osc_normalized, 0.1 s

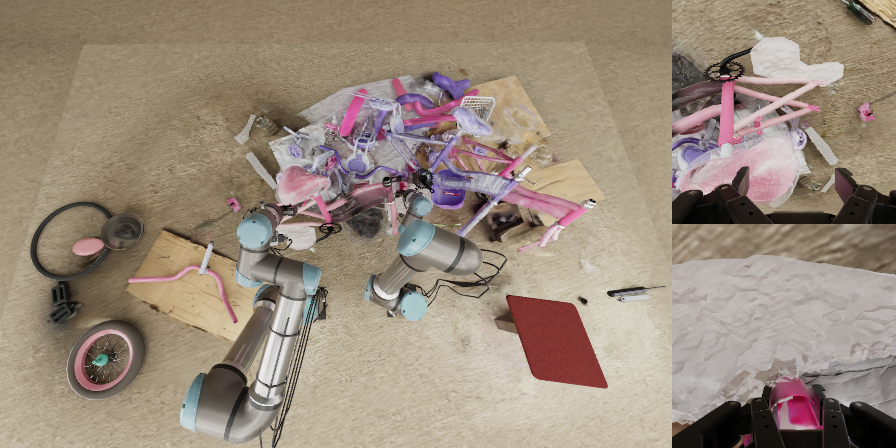R 580 -301 48, 57 -5 -82, 8 100 -1, 44. L 373 298 430, 50 2 -87, -4 100 0, 87. Camera 94 113 1248, 25 -3 -97, -3 -100 2

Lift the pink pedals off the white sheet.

[-0.008, 0.000, 0.007, 0.000, 0.000, 0.000, 0.90, 0.000, 0.000, 0.000, 0.000, 0.000, 0.000, -0.99]
